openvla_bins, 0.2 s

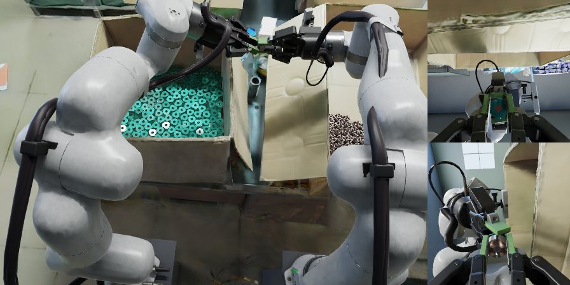R 142 -284 925, -99 -5 10, 7 40 92, 28. L 119 -283 930, 89 24 39, 8 -92 39, 27. Camera 1163, 1 -38 -92

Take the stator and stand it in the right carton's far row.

127 128 128 128 128 128 1 128 128 128 128 128 128 12
